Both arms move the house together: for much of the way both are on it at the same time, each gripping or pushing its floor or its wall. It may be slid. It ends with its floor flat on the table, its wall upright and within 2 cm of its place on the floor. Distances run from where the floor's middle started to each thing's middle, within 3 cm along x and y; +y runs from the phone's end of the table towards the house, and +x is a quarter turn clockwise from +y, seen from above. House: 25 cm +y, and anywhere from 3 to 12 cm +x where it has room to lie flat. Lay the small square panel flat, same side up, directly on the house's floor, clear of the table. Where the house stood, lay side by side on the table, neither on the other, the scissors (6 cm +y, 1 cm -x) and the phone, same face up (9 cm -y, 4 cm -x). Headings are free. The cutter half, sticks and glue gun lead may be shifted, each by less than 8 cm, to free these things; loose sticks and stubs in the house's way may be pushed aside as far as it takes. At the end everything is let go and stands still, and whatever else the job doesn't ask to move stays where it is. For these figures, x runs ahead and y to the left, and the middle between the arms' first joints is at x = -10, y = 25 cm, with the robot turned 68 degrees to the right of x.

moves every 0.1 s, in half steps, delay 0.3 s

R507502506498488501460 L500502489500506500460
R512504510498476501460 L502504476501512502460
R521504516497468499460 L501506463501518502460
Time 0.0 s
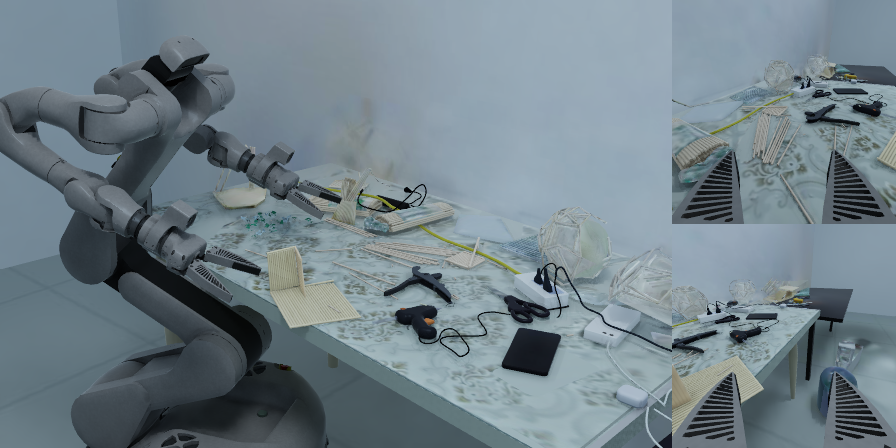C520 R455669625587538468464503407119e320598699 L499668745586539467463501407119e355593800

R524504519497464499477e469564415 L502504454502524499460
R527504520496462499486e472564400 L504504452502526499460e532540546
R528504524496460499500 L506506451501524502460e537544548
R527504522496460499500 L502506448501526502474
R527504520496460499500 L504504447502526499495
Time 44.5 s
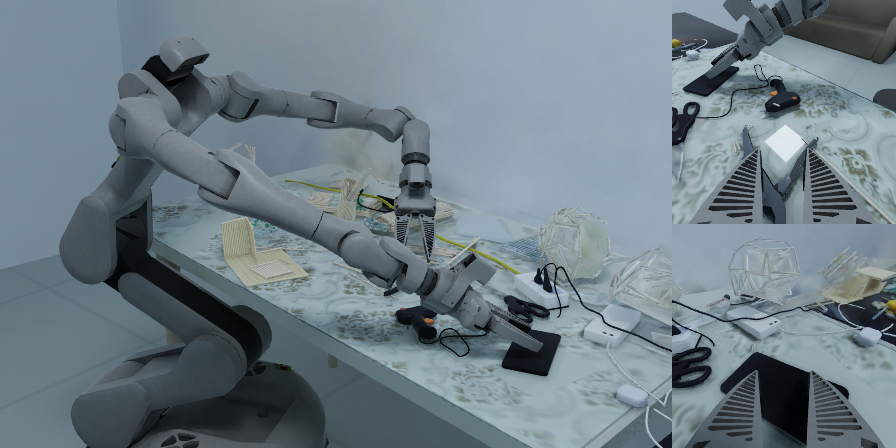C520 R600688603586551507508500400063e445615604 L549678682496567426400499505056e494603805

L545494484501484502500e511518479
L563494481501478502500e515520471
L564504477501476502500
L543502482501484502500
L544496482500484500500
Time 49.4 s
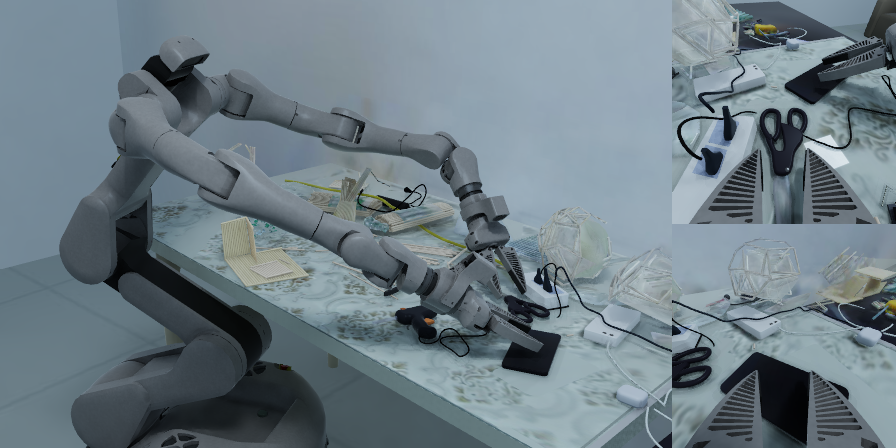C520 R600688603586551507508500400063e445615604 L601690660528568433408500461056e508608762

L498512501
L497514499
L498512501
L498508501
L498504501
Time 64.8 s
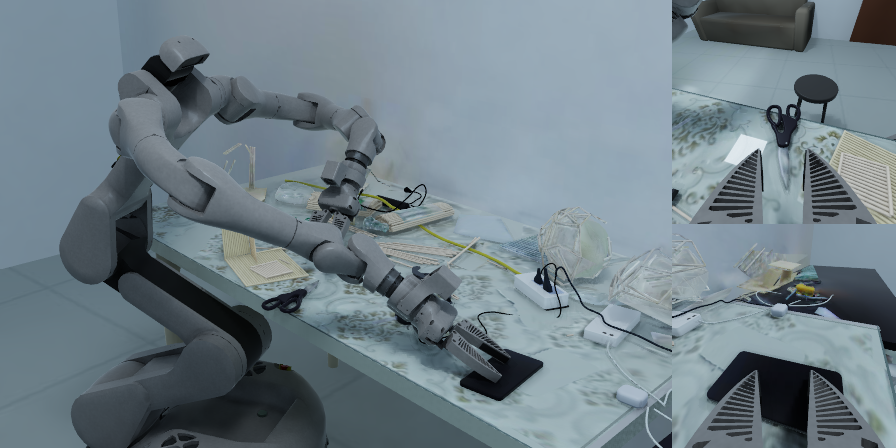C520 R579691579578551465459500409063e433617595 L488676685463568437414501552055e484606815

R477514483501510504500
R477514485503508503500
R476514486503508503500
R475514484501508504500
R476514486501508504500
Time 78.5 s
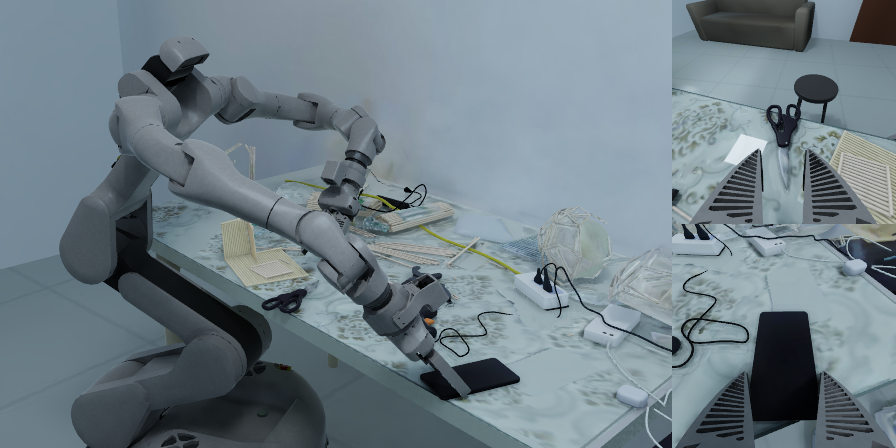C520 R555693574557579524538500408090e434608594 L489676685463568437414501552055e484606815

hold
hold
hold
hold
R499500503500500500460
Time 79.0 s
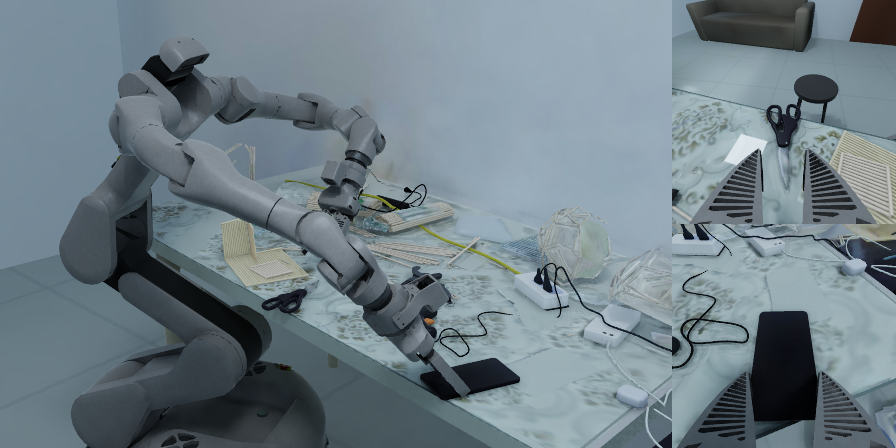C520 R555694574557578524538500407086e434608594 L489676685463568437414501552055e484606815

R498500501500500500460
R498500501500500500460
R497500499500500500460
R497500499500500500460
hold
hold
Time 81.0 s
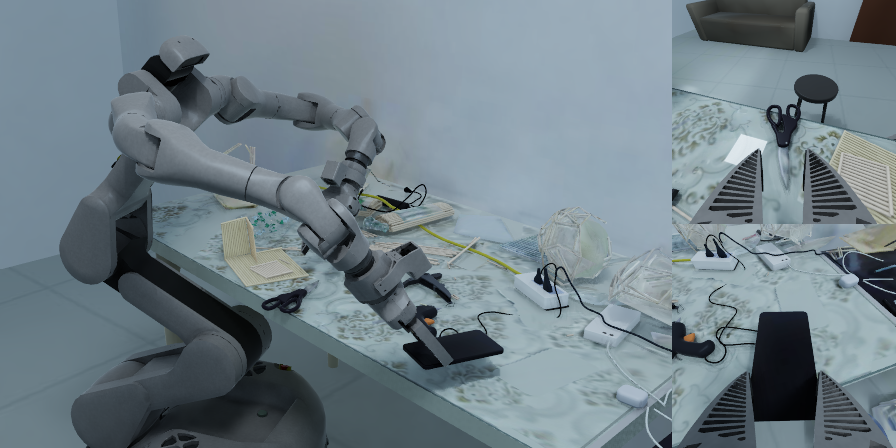C520 R545677576556579525539501408085e421598587 L489676685463568437414501552055e484606815

R449500548500488500490
R455496553499486498490
R472496529499492498490
R472496529499492498490
R463498543497488499490
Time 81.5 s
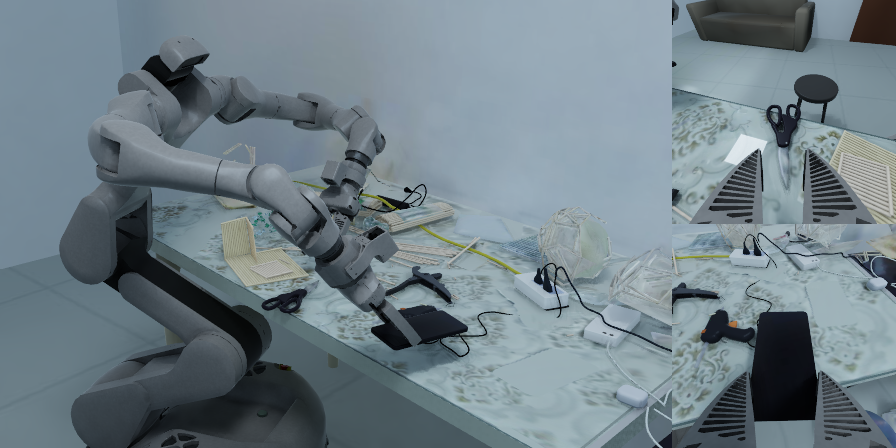C520 R531675588554579531548501413085e406597583 L489676685463568437414501552055e484606815

R454498555500486500490
R473496531500492500490
R471498532500492500490
R460500547499488498490
R453500558500486500490
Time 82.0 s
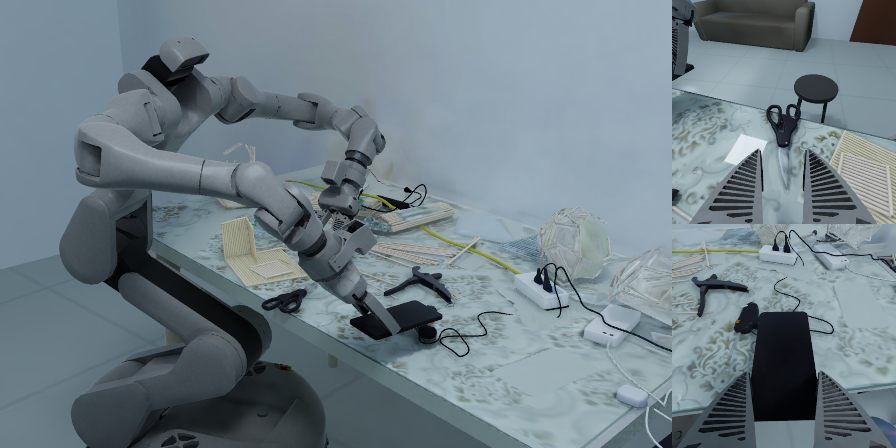C520 R523675598551579535556501417085e398598583 L489676685463568437414501552055e484606815

R472496534500492500490
R472496534500492500490
R461500546499488498490
R453502558500486500490
R488474530500490494490
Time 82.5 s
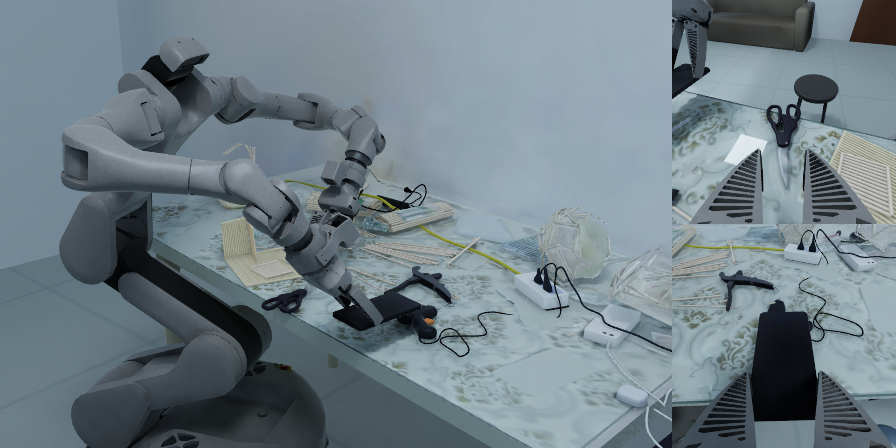C520 R514676608547579539563501423085e391599584 L489676685463568437414501552055e484606815

R504456524498490488490
R475480543498488494490
R478468551497486491490
R507458525496490489490
R511480517496492489490
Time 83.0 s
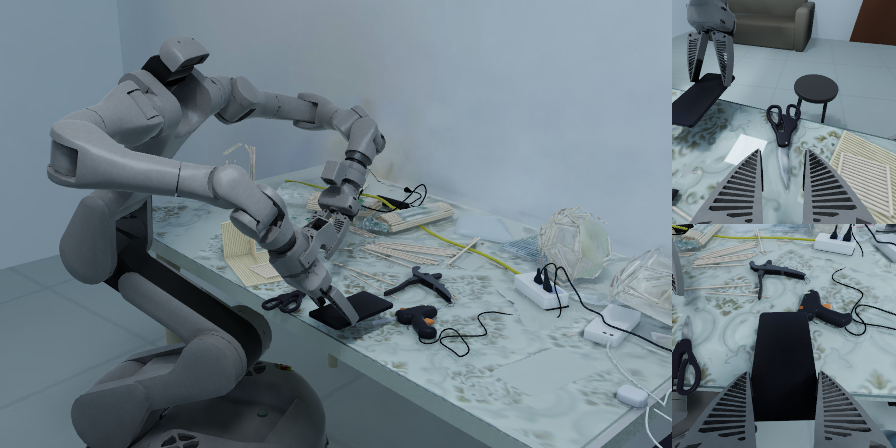C520 R501682620540580545570505429085e385597585 L489676685463568437414501552055e484606815

R489522528499492496490e489508504
R484530531501494497490
R487524524
R496518512
R506514504
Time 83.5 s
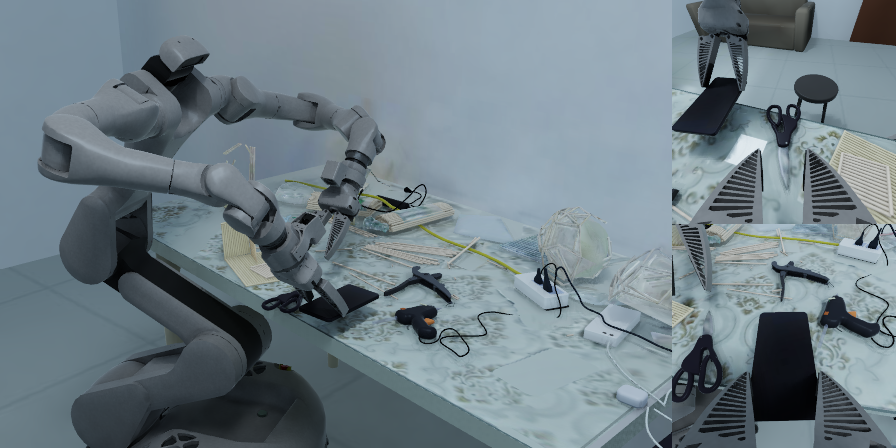C520 R496683628539579547576501435085e381595586 L489676685463568437414501552055e484606815

R498524505
R499520503
R500516500
R502512499
R502510499
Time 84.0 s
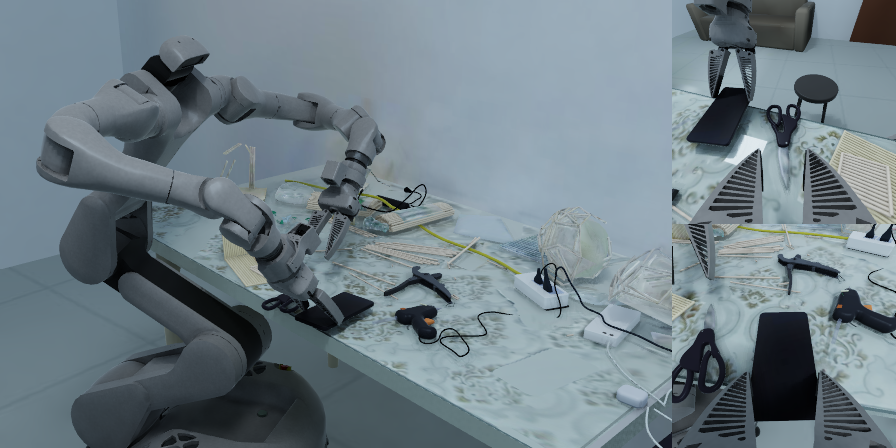C520 R495688631539579548576501435085e380596587 L489676685463568437414501552055e484606815

R502508499e501512502
R503508501e501514502
R495514504
R495510504
hold
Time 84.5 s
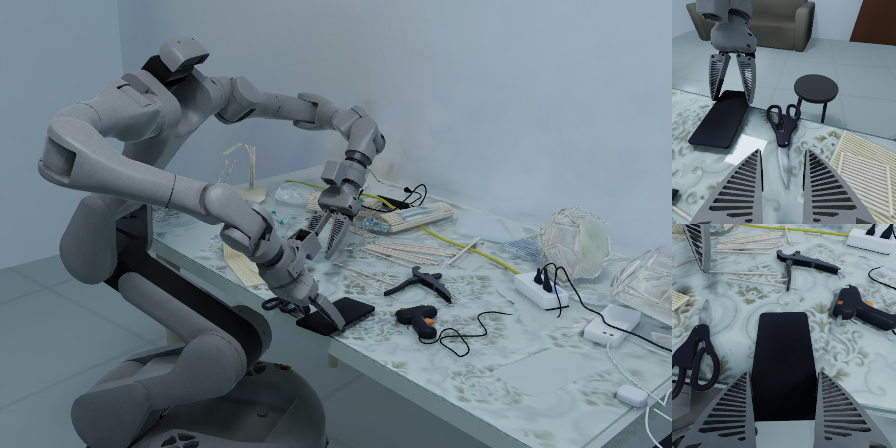C520 R495691631540579547576500435085e381597586 L489676685463568437414501552055e484606815

hold
R502498499
R502498499
R503496501
R503496501
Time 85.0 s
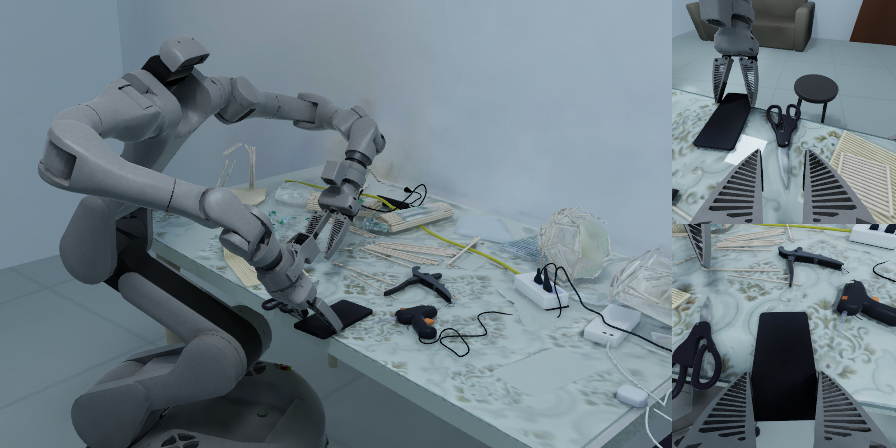C520 R494693631539579548576501435085e381597587 L489676685463568437414501552055e484606815

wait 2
R502498499500498500519
R500500500500498500519
R498502501500500500518
R496504501
R496504501
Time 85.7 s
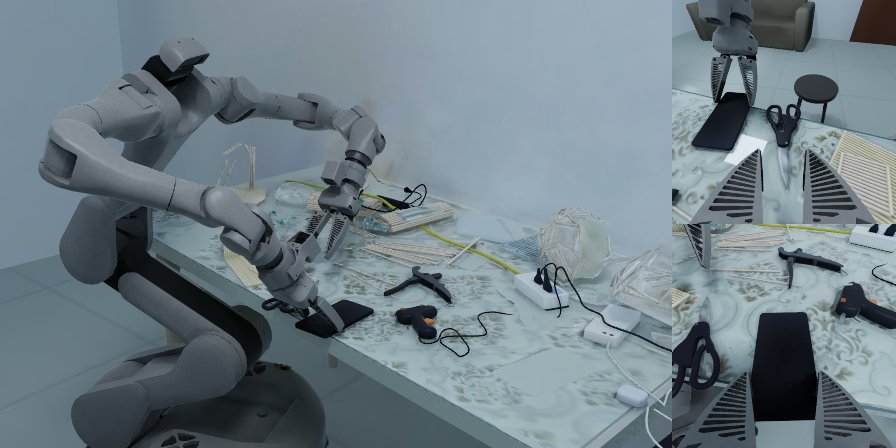C520 R495692631540579547577500436092e381597586 L489676685463568437414501552055e484606815

hold
hold
R495476493
R491452488
R504420464498504507500
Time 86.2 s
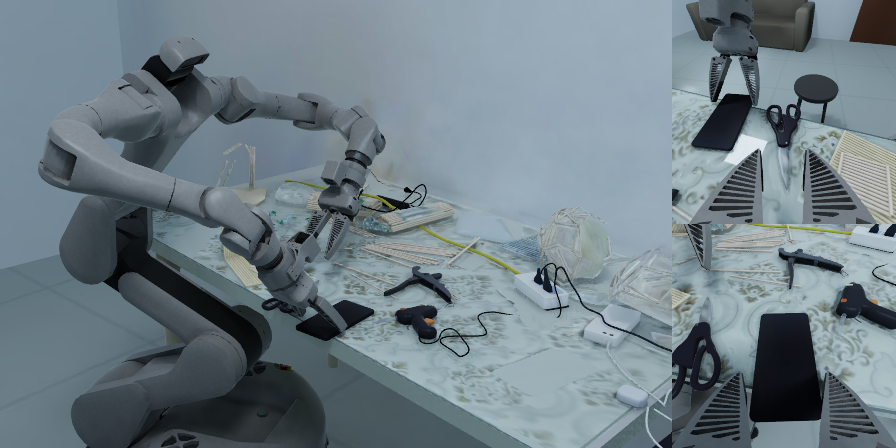C520 R495692632540578548577500436102e381597587 L489676685463568437414501552055e484606815

R499452473498506507500
R502480489
R501496502
R499498504
R499498504
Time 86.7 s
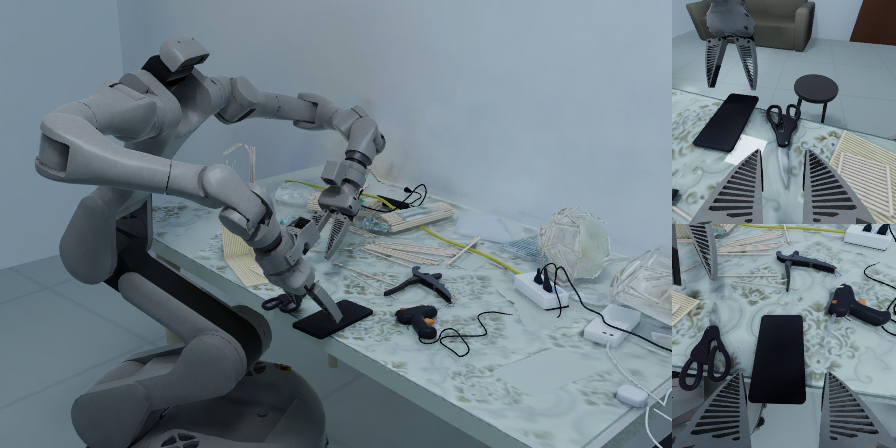C520 R492684627536581546576504435102e380595587 L489676685463568437414501552055e484606815

R499498504
hold
hold
hold
hold
hold
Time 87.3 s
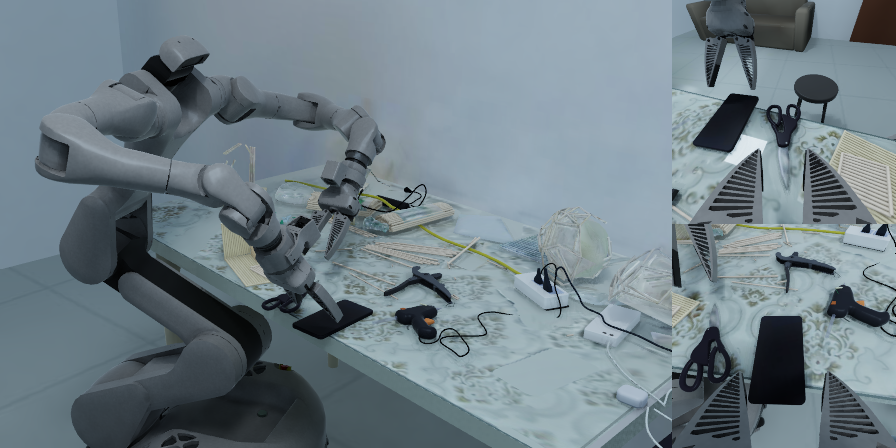C520 R492683627536581546575504434102e380595587 L489676685463568437414501552055e484606815

hold
hold
hold
hold
hold
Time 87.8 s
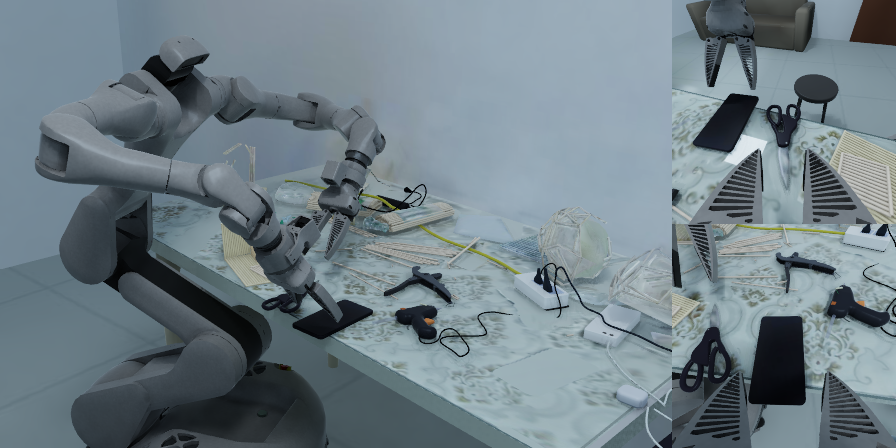C520 R492683627536581546575504434102e380595587 L489676685463568437414501552055e484606815

hold
hold
hold
hold
hold
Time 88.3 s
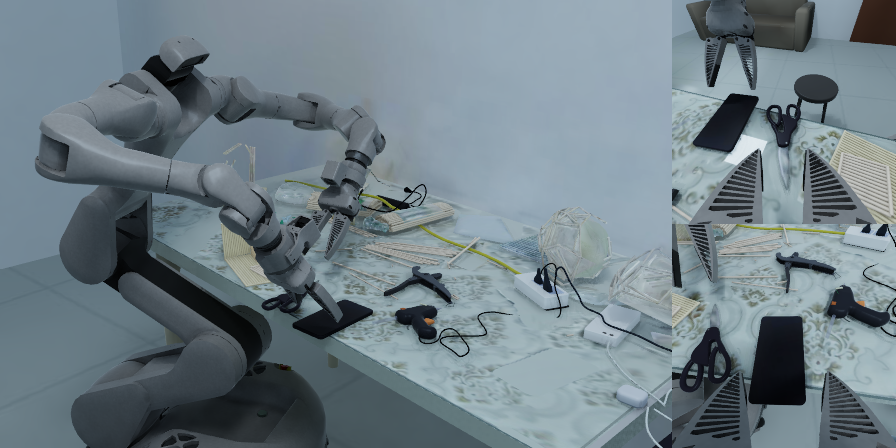C520 R492683627536581546575504435102e380595587 L489676685463568437414501552055e484606815

done
